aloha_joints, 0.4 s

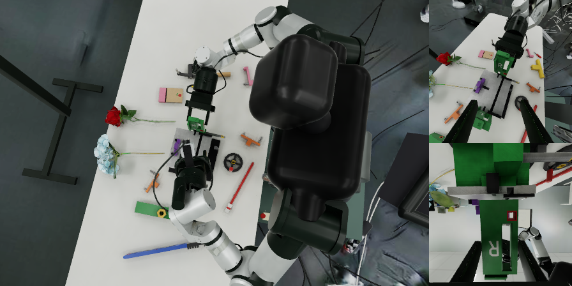R joints -42 -49 48 -71 -146 58 -25, 331 -73 201, 0 96 -27, -100 0 0, 59. L joints -23 42 -8 -128 70 74 116, 303 83 289, 19 -70 -69, -94 -34 9, 69. Camera 198 234 1250, 5 -22 -97, -98 -22 0
[-0.402, 0.729, -0.147, -2.226, 1.225, 1.300, 2.025, 0.79, -0.741, -0.851, 0.840, -1.231, -2.541, 1.010, -0.441, 0.67]

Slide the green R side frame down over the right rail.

[-0.402, 0.729, -0.147, -2.226, 1.225, 1.300, 2.025, 0.79, -0.745, -0.834, 0.842, -1.201, -2.538, 1.022, -0.457, 0.21]
